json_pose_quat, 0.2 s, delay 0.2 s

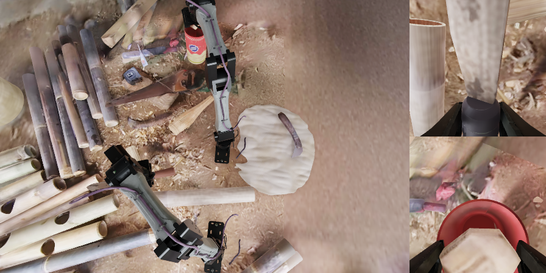R 193 -733 251, 22 -54 -81, -93 -36 -1, 60. L 299 -28 164, 0 0 -100, 31 -95 0, 29. Camera 68 -5 940, 3 -26 -96, -99 -11 0
{"right": {"position": [0.193, -0.733, 0.251], "rotation": [0.171, 0.784, -0.540, 0.255], "gripper": 0.060}, "left": {"position": [0.299, -0.028, 0.164], "rotation": [0.001, 0.988, 0.156, -0.002], "gripper": 0.029}}

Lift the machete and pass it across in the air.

{"right": {"position": [0.193, -0.742, 0.213], "rotation": [0.145, 0.793, -0.552, 0.214], "gripper": 0.032}, "left": {"gripper": 0.000}}
